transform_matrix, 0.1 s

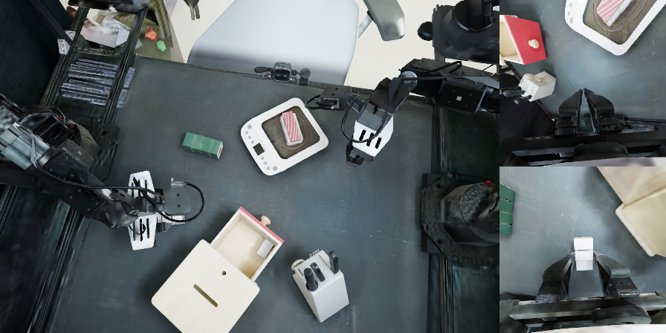R 107 -208 39, -9 26 -96, 96 28 -1, 36. L -49 172 130, 36 -14 -92, -85 35 -39, 0. Camera 178 -6 745, -29 -4 -96, -16 99 0
right matrix: -0.267 0.960 -0.086 0.107 0.924 0.280 0.262 -0.208 0.276 -0.010 -0.961 0.039; gripper: 0.036
left matrix: -0.374 -0.853 0.363 -0.049 -0.928 0.346 -0.141 0.172 -0.006 -0.389 -0.921 0.130; gripper: 0.000

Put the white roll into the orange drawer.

right matrix: -0.264 0.960 -0.088 0.107 0.925 0.278 0.259 -0.208 0.273 -0.013 -0.962 0.061; gripper: 0.028
left matrix: -0.375 -0.853 0.363 -0.049 -0.927 0.347 -0.143 0.172 -0.004 -0.390 -0.921 0.130
